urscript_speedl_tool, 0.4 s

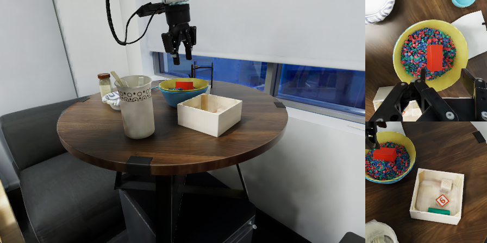R -1 102 726, 9 99 10, 66 -13 74, 60. Camera 256, -1 41 91, 100 3 0

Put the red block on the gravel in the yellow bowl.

halt
